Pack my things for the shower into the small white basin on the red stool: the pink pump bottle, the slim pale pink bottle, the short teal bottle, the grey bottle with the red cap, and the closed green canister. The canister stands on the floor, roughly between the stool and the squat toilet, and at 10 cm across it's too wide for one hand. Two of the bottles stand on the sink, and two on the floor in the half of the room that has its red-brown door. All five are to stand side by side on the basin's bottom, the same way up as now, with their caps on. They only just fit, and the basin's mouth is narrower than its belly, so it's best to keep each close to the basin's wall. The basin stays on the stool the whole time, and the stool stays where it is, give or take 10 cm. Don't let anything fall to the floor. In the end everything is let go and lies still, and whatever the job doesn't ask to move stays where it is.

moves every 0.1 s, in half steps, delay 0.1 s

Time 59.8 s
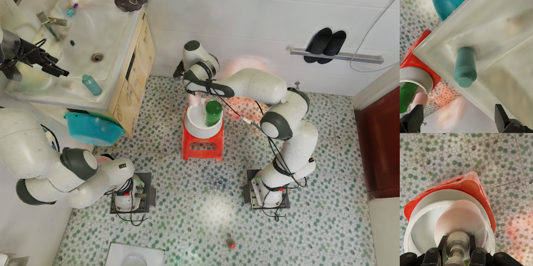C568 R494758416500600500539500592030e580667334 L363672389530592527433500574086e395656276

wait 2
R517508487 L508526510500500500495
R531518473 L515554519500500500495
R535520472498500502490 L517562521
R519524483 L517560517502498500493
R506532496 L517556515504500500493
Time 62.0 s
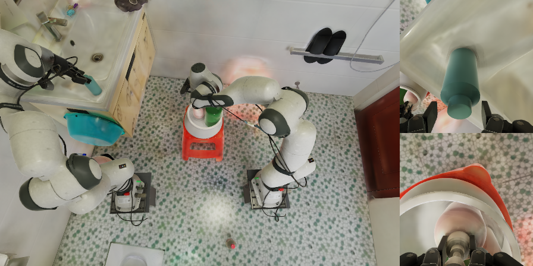C568 R500789411500600499539501592030e580670339 L370698397531591527433500574057e398657272

R498518502
R500514502
R500508502
hold
hold
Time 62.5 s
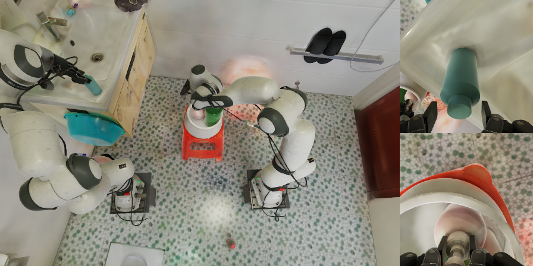C568 R500791411500600499539501592030e579670340 L370698397531591527433500574057e399657272

hold
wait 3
R500500502500500500514 L500500500500500500460
R500500500500500500514 L500500500500500500460
R500500500500500500514 L500500500500500500460
R500502498500500500509 L500500500500500500460
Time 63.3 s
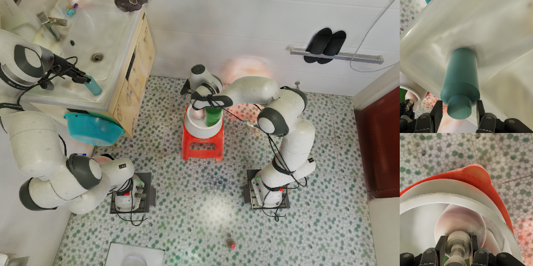C568 R500791411500600499539501592043e579671340 L370698398531591527433500574041e399657272

L500500500500500500460
L500500500500500500460
L500500500500500500460
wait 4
R500452500 L504472500
R500404500 L506444500
